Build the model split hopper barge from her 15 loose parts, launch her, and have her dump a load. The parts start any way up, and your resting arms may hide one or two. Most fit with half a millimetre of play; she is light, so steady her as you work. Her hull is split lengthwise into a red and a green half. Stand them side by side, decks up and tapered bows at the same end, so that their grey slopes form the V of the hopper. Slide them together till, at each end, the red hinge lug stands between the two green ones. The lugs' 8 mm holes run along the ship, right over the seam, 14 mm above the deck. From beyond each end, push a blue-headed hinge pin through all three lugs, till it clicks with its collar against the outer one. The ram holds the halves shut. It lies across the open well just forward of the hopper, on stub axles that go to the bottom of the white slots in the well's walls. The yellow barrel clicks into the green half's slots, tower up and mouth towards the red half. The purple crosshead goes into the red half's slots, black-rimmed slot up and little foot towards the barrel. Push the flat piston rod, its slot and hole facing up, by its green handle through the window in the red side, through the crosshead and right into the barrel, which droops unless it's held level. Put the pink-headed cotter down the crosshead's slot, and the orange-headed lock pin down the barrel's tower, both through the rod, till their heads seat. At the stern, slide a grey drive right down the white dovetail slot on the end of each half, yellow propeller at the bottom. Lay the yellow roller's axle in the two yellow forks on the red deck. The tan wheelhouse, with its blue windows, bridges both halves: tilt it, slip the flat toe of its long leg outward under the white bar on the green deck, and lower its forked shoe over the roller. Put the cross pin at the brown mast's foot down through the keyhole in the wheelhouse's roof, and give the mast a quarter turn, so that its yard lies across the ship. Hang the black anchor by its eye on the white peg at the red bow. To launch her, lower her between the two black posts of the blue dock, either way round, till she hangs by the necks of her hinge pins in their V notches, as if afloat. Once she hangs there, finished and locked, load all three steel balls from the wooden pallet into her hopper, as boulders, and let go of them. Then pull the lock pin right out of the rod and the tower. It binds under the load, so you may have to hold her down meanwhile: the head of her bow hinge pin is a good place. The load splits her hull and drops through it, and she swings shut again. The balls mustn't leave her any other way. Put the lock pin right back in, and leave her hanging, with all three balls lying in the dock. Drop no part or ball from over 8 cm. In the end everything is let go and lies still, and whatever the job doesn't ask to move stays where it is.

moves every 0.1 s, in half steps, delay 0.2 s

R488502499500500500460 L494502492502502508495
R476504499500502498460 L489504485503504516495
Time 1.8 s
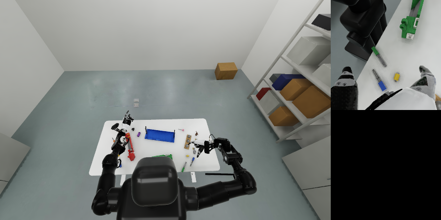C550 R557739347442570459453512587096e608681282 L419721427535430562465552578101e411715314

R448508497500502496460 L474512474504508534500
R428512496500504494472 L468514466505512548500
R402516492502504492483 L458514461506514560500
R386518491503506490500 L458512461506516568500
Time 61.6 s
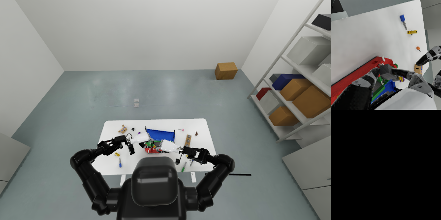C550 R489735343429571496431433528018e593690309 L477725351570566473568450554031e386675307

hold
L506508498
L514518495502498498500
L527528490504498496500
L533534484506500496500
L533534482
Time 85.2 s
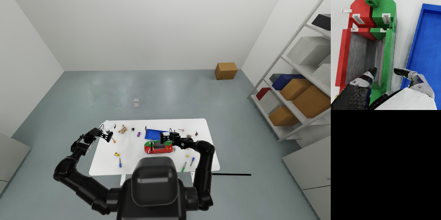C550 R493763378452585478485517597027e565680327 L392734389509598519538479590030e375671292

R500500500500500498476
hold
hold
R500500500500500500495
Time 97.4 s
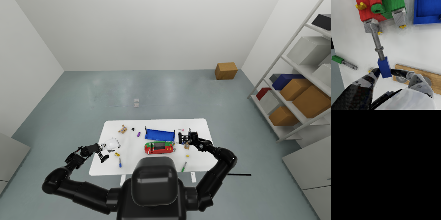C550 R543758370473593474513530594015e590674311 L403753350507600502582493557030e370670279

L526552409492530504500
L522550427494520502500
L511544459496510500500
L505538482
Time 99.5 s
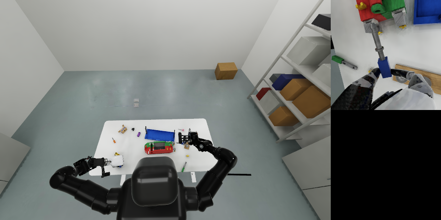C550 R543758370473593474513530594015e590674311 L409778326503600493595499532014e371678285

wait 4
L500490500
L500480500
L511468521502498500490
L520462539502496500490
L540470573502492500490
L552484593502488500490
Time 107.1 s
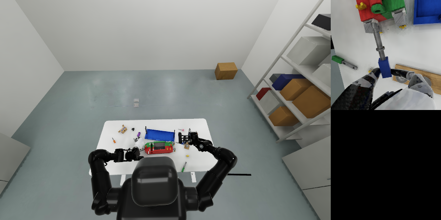C550 R543758370473593474513530594015e590674311 L438779376452579537575516564015e398692316

L498454502483484481490
L496448506474472468490
L496454502464462458490
L492454508465458454490
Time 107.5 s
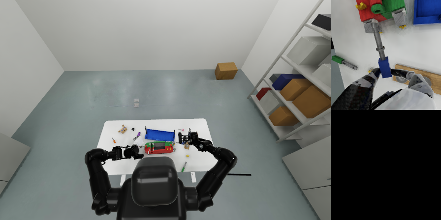C550 R543758370473593474513530594015e590674311 L438773374458588524572516568015e395688315

L490460505465458454490
L488464505465456456490
L490466505463456456490
L490470503465454454490
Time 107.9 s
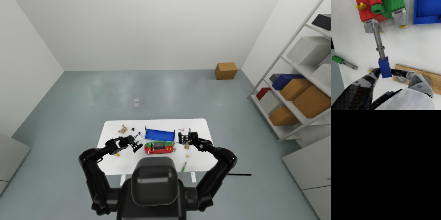C550 R543758370473593474513530594015e590674311 L439766374484598493557515580015e391684312

L490474501465454454490
L488478499465454456490
L490478499465452456490
L490480497465450456490
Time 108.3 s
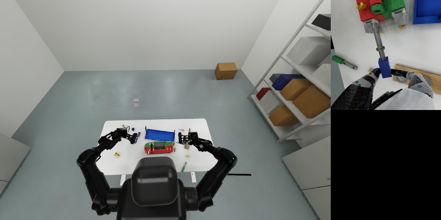C550 R543758370473593474513530594015e590674311 L438759374529589465533525591015e388685310

L488482497464450458490
L488484495466450458490
L488484495466450458490
L487484491464448460490
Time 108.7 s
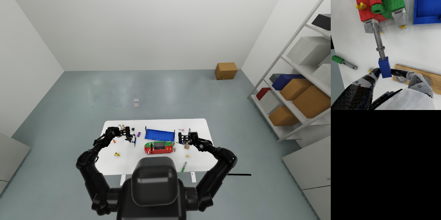C550 R543758370473593474513530594015e590674311 L438753373568563462512541590015e386689307

L487484491464448460490
L487484487466448460490
L487486485466448462490
L487492479466448462490
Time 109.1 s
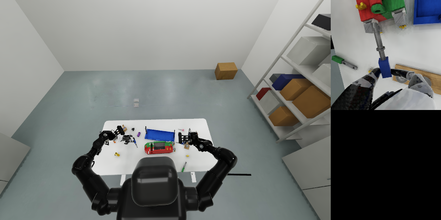C550 R543758370473593474513530594015e590674311 L437749373594529482497561579015e380691301

L487496475466448462490
L488512473464446462490
L488524473464446464490
L491534475464448464490
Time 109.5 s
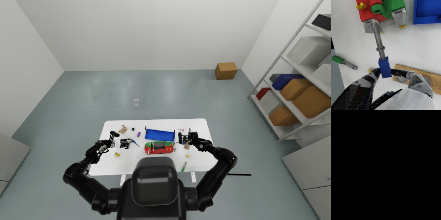C550 R543758370473593474513530594015e590674311 L435746370599499517491580559015e374692291

L493534478464448462490
L497538478464448460490
L499542478464448462490
L505544478470458468490
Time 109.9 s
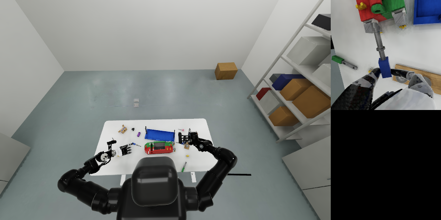C550 R543758370473593474513530594015e590674311 L433752366581482556498594534015e371694283

L513542481476466470490
L521532489487482483490
L526526494496496496490
L518512499
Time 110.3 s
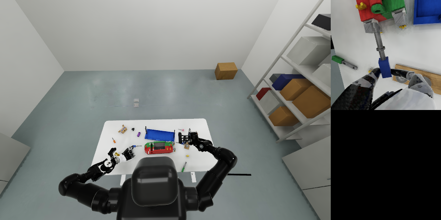C550 R543758370473593474513530594015e590674311 L433760363557480580511598517015e371699280

L506506498
hold
hold
R498502500506498492490 L502500500498502502490
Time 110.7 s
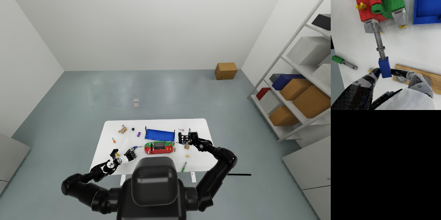C550 R543758370473593474513530594015e589673311 L436762363556479580512598517015e372702280

R498504500513496487490 L502498498496504504490
R492508498524490475490 L502496500
R490512497532488466490e389398541 L500496502
R467490508534484470490e361400544
R457482517530484476490e358430535
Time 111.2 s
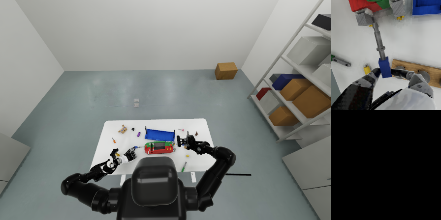C550 R546762368487598483515519597015e584669314 L436762362558482580511598515015e372701281

R462496506515488487490
R468506498504492494490
R486506497
R496504498e482496503
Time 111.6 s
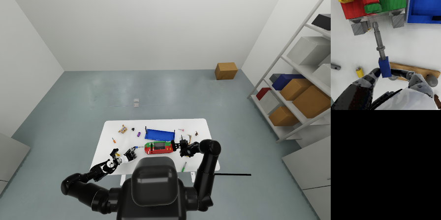C550 R540761370501600498509502600015e563657320 L437762362558482580511598515015e372701281

R494502500e474492502 L506500500
R486500501 L512500501
R480498501 L518498501
R484500499e464490500 L522498501
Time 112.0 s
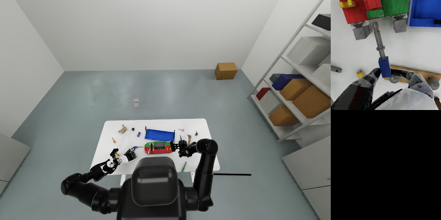C550 R538762369501600498509502600015e559656321 L437762362558482580510598515015e372701281

R484500499e456486499 L522498501
R480498503 L520498501
R480498501 L520500499
R484498499 L520500501
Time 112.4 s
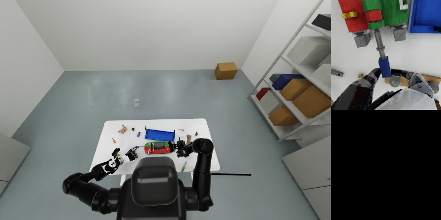C550 R535762369501600498510502600015e553655321 L440762363558482580510598515015e372703282

R484500499e456490495 L520500501
R482500501e448488495 L520500499
R478496503 L520500499
R480498501 L520500499
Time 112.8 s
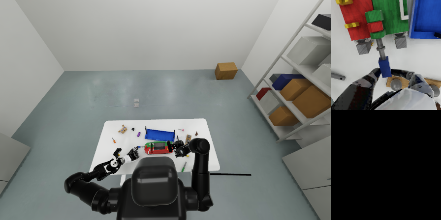C550 R532763369501600498510502599015e548654321 L443762363558482580510598515015e373704283

R482498501 L520500501
R482500499e472496494 L522500499
R486500499e476496495 L516500499
R492498502 L510500499
